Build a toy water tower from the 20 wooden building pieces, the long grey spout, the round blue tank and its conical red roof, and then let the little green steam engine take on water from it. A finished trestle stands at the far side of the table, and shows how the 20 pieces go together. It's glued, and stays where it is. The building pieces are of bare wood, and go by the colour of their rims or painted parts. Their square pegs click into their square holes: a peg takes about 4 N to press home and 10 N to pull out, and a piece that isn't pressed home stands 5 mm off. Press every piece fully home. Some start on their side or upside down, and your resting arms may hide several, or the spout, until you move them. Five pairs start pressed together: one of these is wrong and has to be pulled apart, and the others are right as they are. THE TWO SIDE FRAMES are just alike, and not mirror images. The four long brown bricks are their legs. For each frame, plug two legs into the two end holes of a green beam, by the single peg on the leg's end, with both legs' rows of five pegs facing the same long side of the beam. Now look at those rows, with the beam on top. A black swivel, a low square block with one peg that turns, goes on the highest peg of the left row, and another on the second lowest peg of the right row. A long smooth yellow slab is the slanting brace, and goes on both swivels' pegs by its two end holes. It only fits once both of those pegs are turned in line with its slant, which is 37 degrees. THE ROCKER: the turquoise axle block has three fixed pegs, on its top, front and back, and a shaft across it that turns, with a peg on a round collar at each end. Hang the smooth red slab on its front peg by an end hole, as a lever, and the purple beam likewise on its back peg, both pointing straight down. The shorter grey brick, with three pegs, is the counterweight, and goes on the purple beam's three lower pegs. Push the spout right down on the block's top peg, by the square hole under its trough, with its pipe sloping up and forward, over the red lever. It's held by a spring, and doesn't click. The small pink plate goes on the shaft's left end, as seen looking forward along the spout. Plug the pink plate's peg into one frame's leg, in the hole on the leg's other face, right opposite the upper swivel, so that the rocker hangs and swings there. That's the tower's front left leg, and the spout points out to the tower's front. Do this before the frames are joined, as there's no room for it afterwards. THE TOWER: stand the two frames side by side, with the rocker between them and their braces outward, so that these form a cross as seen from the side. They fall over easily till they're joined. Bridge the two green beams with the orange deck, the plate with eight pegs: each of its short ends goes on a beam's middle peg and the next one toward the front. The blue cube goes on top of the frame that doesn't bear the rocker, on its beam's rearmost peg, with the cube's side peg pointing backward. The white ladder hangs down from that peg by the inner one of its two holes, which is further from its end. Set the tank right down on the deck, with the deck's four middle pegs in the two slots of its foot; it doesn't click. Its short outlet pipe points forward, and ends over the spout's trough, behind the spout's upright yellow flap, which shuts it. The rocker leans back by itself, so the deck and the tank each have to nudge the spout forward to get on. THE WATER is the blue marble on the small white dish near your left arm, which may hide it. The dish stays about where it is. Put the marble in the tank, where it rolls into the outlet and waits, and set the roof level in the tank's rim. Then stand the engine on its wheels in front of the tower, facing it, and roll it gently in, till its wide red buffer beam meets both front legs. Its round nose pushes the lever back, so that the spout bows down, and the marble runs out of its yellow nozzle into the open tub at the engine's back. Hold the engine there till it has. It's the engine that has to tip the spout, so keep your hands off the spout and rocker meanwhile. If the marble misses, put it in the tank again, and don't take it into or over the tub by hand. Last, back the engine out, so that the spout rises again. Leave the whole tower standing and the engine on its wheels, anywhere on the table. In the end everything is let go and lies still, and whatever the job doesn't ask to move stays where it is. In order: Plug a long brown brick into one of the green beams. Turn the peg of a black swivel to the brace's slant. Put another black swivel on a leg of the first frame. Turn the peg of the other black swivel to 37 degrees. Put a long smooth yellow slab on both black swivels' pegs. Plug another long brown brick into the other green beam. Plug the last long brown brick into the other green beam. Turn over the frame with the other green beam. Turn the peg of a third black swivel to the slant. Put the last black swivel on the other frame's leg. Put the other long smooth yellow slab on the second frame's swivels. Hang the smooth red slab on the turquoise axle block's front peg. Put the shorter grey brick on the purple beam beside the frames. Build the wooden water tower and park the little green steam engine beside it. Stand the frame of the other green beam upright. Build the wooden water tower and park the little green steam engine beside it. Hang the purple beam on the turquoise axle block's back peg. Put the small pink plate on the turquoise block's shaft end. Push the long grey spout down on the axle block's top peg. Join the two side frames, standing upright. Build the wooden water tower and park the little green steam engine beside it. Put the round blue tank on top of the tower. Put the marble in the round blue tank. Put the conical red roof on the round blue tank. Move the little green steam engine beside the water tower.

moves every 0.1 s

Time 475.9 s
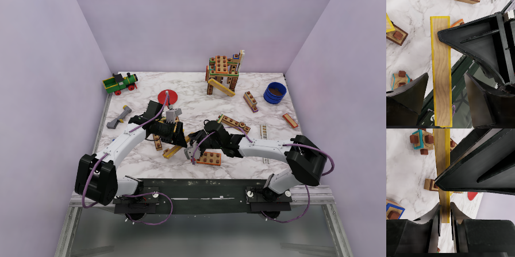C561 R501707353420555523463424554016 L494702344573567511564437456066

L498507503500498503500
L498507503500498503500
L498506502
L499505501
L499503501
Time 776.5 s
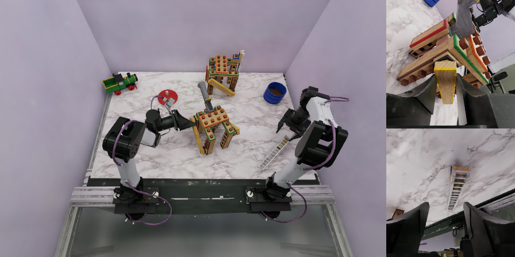C561 R621712361504600502574498433065 L508702372593501536522420445031

R523524487498509503500
R511515493499505502500
R503510496
R498508497
R497507496
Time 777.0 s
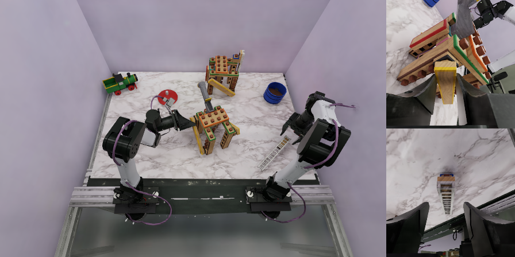C561 R626716359504600501570498429065 L508702372593501536522420445031

R497507496
R497507496
R497505496
R499503498
hold
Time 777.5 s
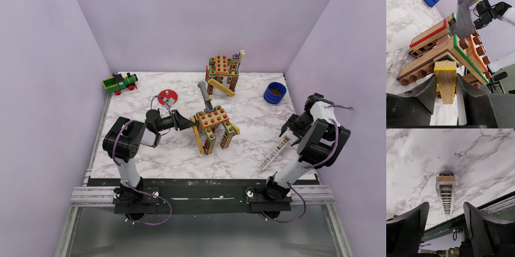C561 R625717358502600500570499429065 L508702372593501536522420445031

hold
hold
hold
R502509503501500499500
R503519506503500499500
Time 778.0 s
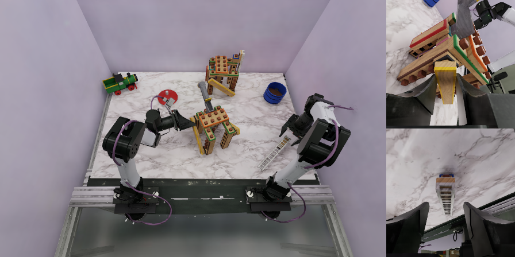C561 R625718358502600501570499429065 L508702372593501536522420445031

R503526504
R502528503501500500500
R502523503
R502518502499500500500
R501511502
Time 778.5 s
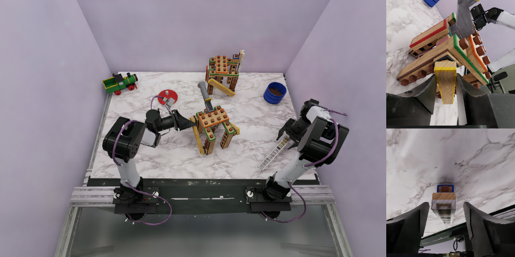C561 R625727358502600501570499429065 L508702372593501536522420445031

R501506502
R501503501
R500502500
R500502500
hold
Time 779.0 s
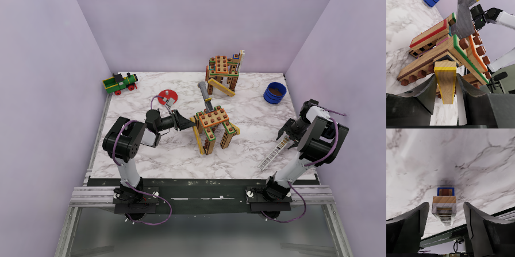C561 R625728358502600501570500429065 L508702372593501536522420445031

hold
hold
hold
R500500500501500500460
R500500500500500500460
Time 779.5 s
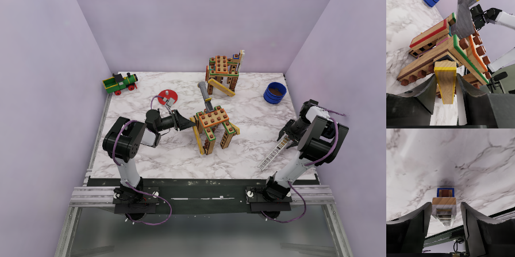C561 R625728358502600501570499429043 L508702372593501536522420445031

R500500500500500500460
R500499500500500500470
R500499501500500500470
R500499501500500500470
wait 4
R499490496498500500490
R499480493496500500490
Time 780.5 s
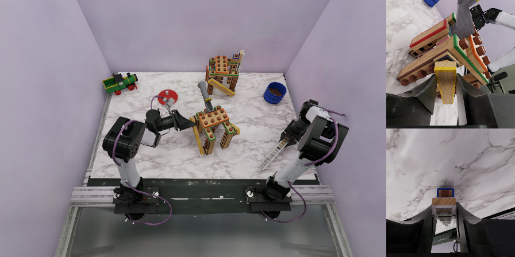C561 R625728358501600500570499429031 L508702372593501536522420445031

R492465495499496496490
R487452501502492492490
R475440502507486487490
R463430504511480483490
R457427497514478482490
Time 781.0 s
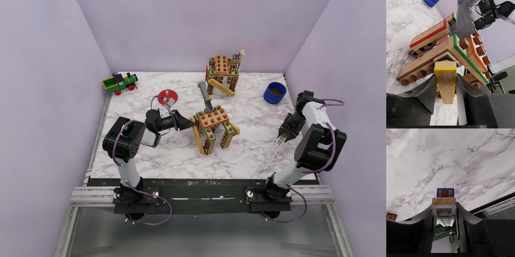C561 R616712359510599507581496441031 L508702372593501536522420445031

R457428491515478482490
R461431483517479483490
R464433480519480483490
R465434481526479485490
R465433485532478486490
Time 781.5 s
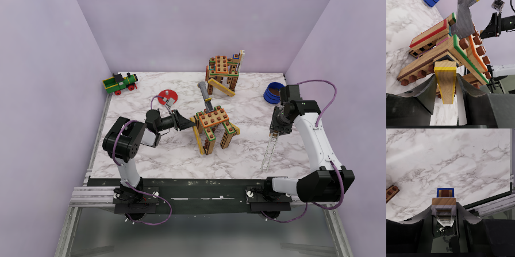C561 R597688355519591538595492471031 L508702372593501536522420445031

R459436494541475491490
R453440502546473495490
R446455516546474500490
R441468528544476503490
R437479533540479506490
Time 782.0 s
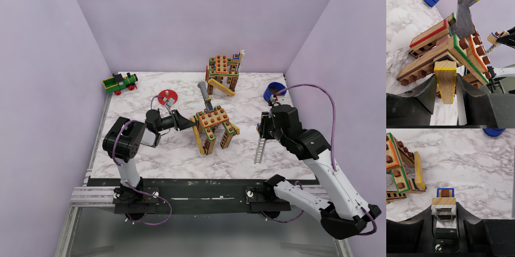C561 R575674352495562579599496510031 L508702372593501536522420445031

R433483532537481509490
R437481521534483512490
R441478513532485515490
R454480506527488516490
R465487502522492514490
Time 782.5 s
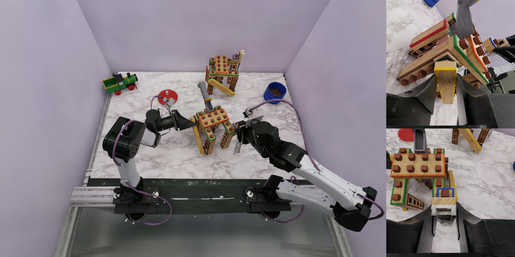C561 R553680354469540586593496536031 L508702372593501536522420445031

R481496504515497511490
R491502504510500507490
R497496506508502506490
R499495505506502505490
R499494504505502503490
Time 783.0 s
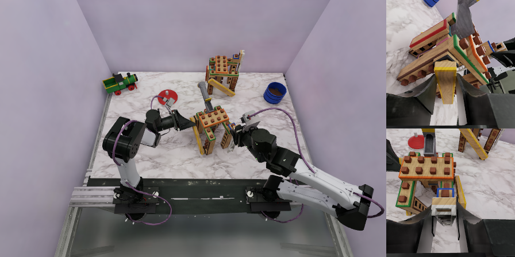C561 R550682354464532588592498538031 L508702372593501536522420445031

R500493504505502503490
R500493503504502503490
R500492503504502503490
R500493503504501503490
R499494502503501502490
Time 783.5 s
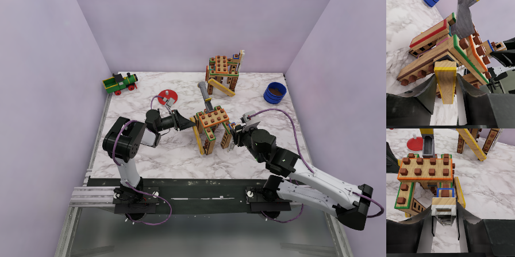C561 R550682355465530589593497537031 L508702372593501536522420445031

R499495502502500502490
R499494501
R499495500
R499497500
R500498500
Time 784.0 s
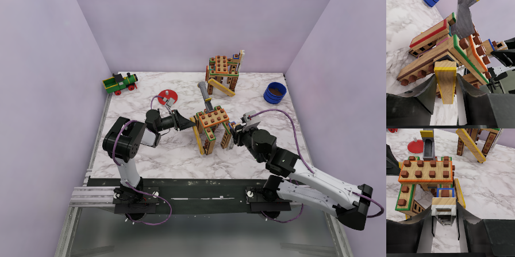C561 R550681355465528589593498537031 L508702372593501536522420445031

R499498500
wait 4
R499501500
R499502500
R499503500
R499503500
R500504500
R500504500
R500505500
R499505499
R499504499
R499504499
R500506500
R500507500
R500508499
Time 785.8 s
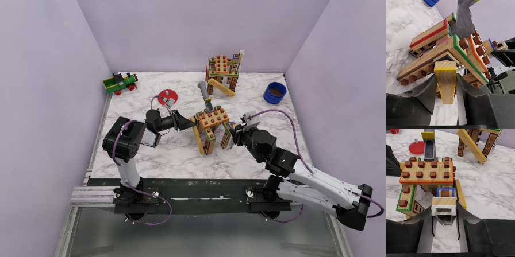C561 R550681355465528589593498537031 L508702372593501536522420445031

R500508499499500498490
R500506499
R501504500
R501503500
R501503500
R501504500
R501503500
R501503500
R501503500
R501502500
R501502500
R501502499
R501501499
R501502499
R501502500
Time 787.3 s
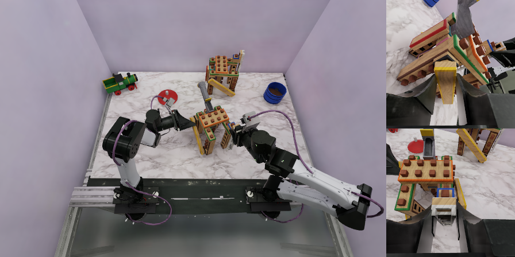C561 R550682355465528589593498537031 L508702372593501536522420445031

R501502500
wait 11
R501502500
R500502500
R500502500
hold
hold
hold
hold
hold
hold
R500502499
R500502499
R500502499
R501502500
R501502500
R501502500
R500502499
R500502499
R500502499
R500502500
R500502500
R500502500
hold
hold
R500502500
R500502500
hold
hold
hold
hold
hold
hold
hold
hold
hold
hold
R500496500
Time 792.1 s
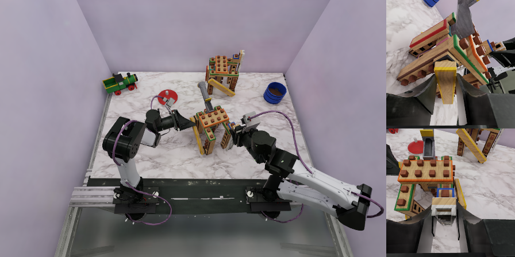C561 R550683355465528590593498537031 L508702372593501536522420445031

R500490500
R500486500
R500482500502500502490
R500485500502500503490
R501487500502500503490
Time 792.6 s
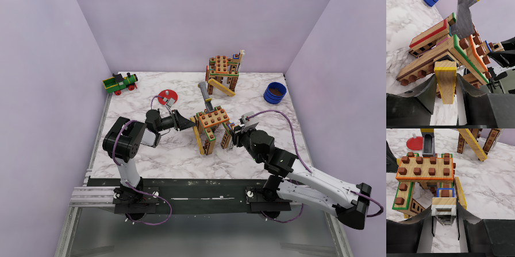C561 R550684355465530589593497537031 L508702372593501536522420444031

R501489500502500503490
R501491500502500502490
R500491500502500502490
R500491499502500502490
R500491500502500502490
R501491500502500502490
R501491500502500502490
R501491500502500502490
R501491500502500502490
R501493500
R500494500
R500494500
R500494501
R500494501
R500495501 L500501502
R499495501 L500501502
R500495501
R500495501 L500501502
R499495501 L500501502
R499495501 L500500502
R500495501 L500501502
R500495501 L500501502
R499495501
R499496501 L500500502
R499496501 L500500502
R500496501 L500500502
R500497501 L500500502
R500497501 L500500502
R500498501 L500500502
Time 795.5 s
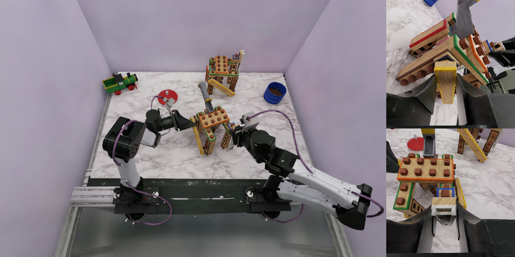C561 R550683355465529589592496538031 L508702372593500535522420444031

R499498501 L500500502
R502515497497500497490 L500500502
R504531493493498492490 L500500502
R510548487488498486490 L500500502
R515565481483497480490 L500500502
R519576477480496477490 L500500502
R523583474478496474490 L499500503
R523581474479496475490 L499500503
R522579474479496475490 L499500503
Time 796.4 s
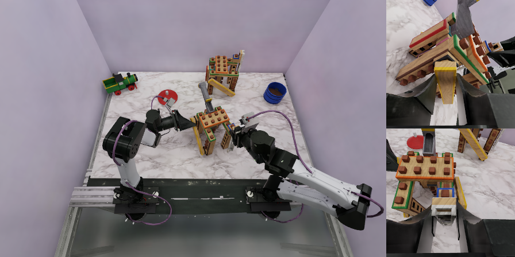C561 R550684354465530589592496538031 L508702372594500535521420444031

R520574477481496477490 L499500503
R517569480483497479490 L500500503
R511550488489498486490 L500500503
R505530495494499493490 L499500503
R502514498498500497490 L500500503
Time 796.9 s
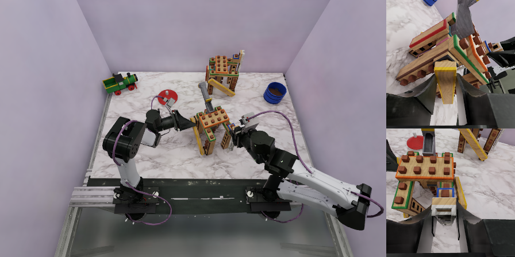C561 R550684354465530589592496538031 L508702372594500535521420444031

R500500501502501502490 L500500503
L500500503
R500503500 L500500502
R500506501 L500500502
R500506501 L500500502
R500506501 L500500503
R500506501 L500500502
R500506501 L500500502
R500506500 L500500502
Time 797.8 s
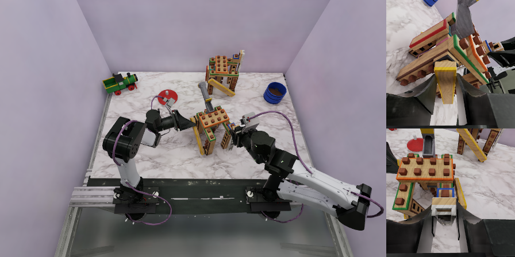C561 R550684355465528589593497537031 L508702372593501536522420444031

R500505500 L500500502
R500504499
R499504499
R500503499
R500503499
R500502499
R500503499
R500502499
R500502499
R500502499
R500502499
R500502499
R500502499
R500502499
R500502499
R500502499
R500502499
R504516495496499495490
R507530492493499491490
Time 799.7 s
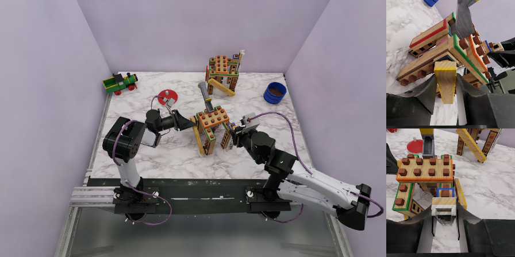C561 R550684355465527590593498537031 L508702372593501536522420444031

R514550485487498484490
R520569479481497476490
R526580474477497471490
R531588470475496468490 L500500502
R531588471475496468490 L500500502
R530586471475496468490 L500500502
R530583471476497469490 L500500502
R531584471476497469490 L500500502
R531583472476497469490 L500500502
R531583472476497468490 L500500502
R527579475478497471490 L500500502
R524574478480497473490 L500500502
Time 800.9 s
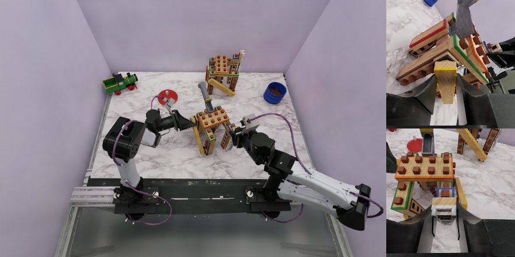C561 R550685355465527590593498537031 L508702372593501536522420444031

R515551486487499482490 L500500502
R507528495493500490490 L500500502
R503511498497500496490
R499496501501500501490
R500498501
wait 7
R499499500500500500536
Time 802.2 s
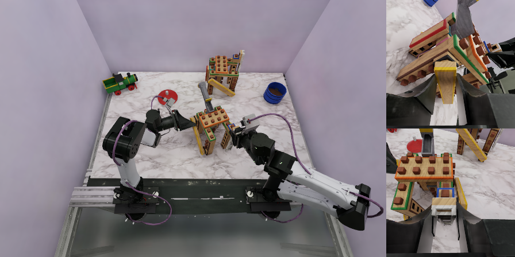C561 R550685355465527590593498536032 L508702372593501536522420444031

R499499499500500500536
R499499500500500500533
R500498500
R499497501
R499497501
R499497501
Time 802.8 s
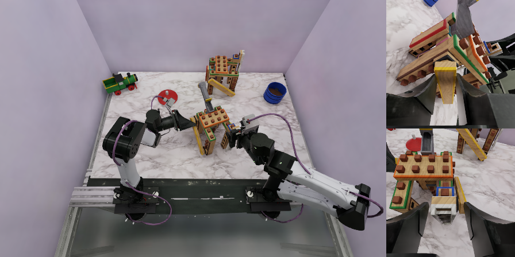C561 R550686355466528590593497536066 L508702372593501536522420444031

R499496501
R500496500
R500496500
R500496500
R499496500
R499496500
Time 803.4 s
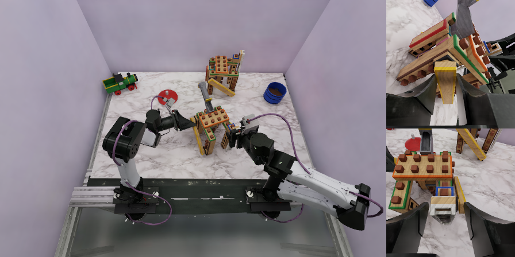C561 R550686355466528590593497536066 L508702372593501536522420444031

R499496500
R499496500
R499496500
R499497500
R499497500
R499498500
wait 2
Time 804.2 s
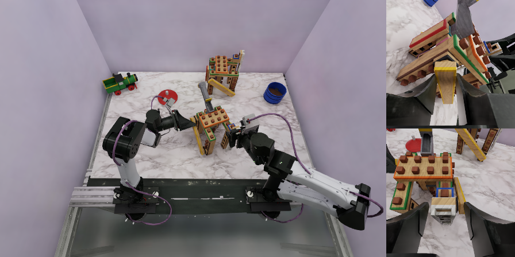C561 R550685355466527590593497536066 L508702372593501536522420444031

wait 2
L500500502500500500536
L500500502500500500536
L500500502501500500533
L499492507505497499500
L498488509508496498500
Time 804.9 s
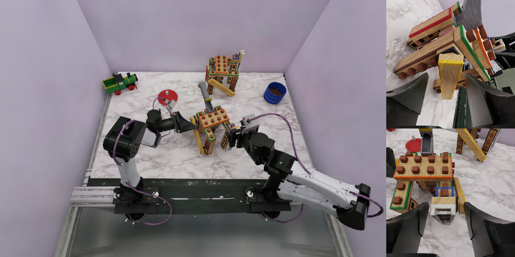C561 R550685355466527590593497536066 L508705370595505532522416450066

L498487509508496498500
L498488509508496498500
L498489508507497498500
L498491506505497498500
L499494504503498499500
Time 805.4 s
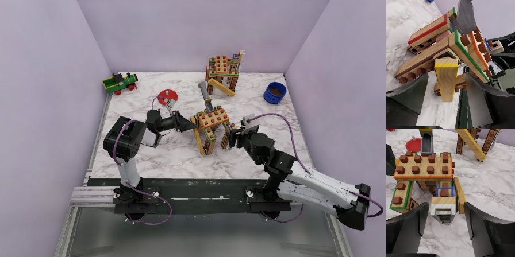C561 R550685355466527590593497536066 L508703371594501534521419445066

L500496503
hold
hold
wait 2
R505495493499502498500 L488505499498500502500
R511489486497504495500 L476510498496499504500
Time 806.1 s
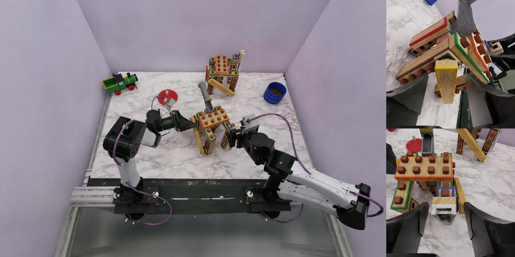C561 R550684354465527590593497537066 L507703372593501536522419445066

R511476481497503496500 L459514509496490510500
R513469481497502497500 L448516517496484515500
R513470497495506495500 L438507523500478522500
R512475513492509492500 L431500527503473527500
R513485542488516489500 L430495521503473529500
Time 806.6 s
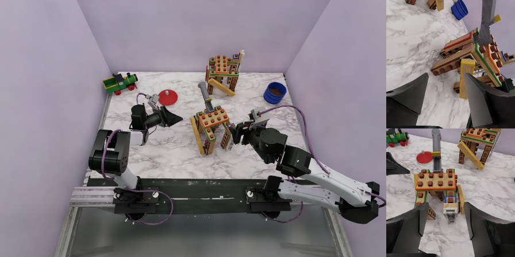C561 R550664352466525591594502534066 L486701381579515559550428451066

R514498564484521486500 L433491515504475529500
R520511578481522487494 L445493508502481524500
R522515579481520490494 L455497502500486519500
R530519576482518495493 L471503499497491513500
R536518571484517498500 L482504499497495508500
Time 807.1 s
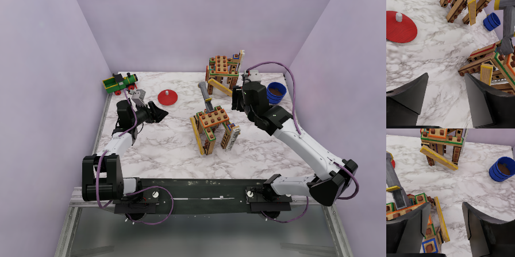C561 R558665385500545590600494503059 L469696384559528576575447461066

R544521567485516500495 L491503499498498505500
R548527565484515500500 L495500501499499503500
R554535559484514501495 L496496502
R558538554484514502500 L497494503
R563541546485513504495 L497493503
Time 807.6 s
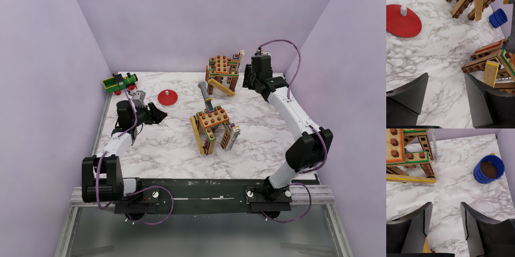C561 R578673413519557580598494481053 L467697383557532576577448463066

R567541542486513505500 L498493503
R570543536487513506495 L498496501
R572545532487513506500
R574548524487513507494
R575549519488513507500
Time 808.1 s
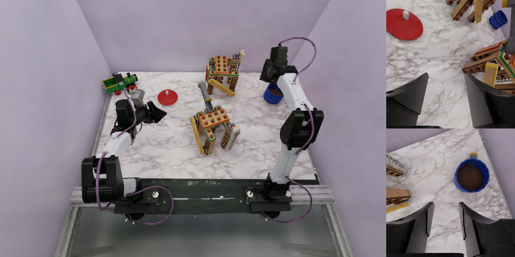C561 R606687431530566569593497463046 L467696384557531576578449463066

R576550511489513507495
R576548507490513507500
R567544501491511507500
R559539498492510507500
R544533493492507506500
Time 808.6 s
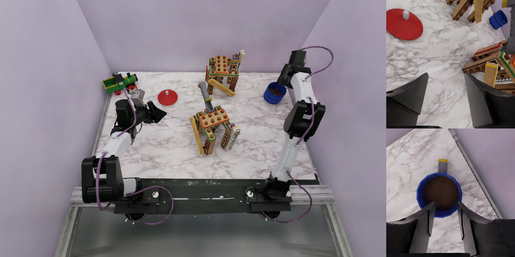C561 R634702436536573559586499448042 L467696384557531576578449463066

R534526492494506505500
R519519491494503504500
R510514491495502504500
R505510492496501503500
R503509491496501503500
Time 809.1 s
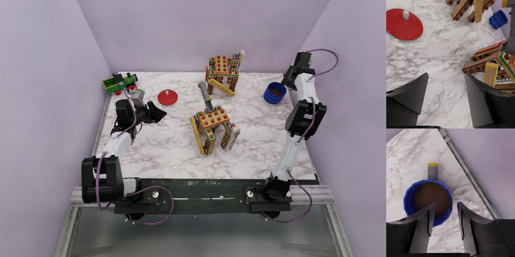C561 R640705436536574557584500446042 L467696384557531576578449463066

R504510490495501503500
R504510490495501503500
R504509491496501502500
R504508493497501501500
R502506496
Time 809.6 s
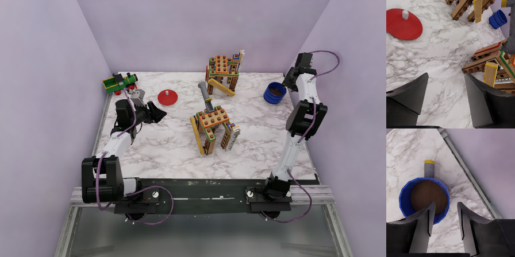C561 R641706434536576554583500445042 L467696384557531576577449463066

R500505497
R499505498
R499505498
R499505499
R499504499
R499503499
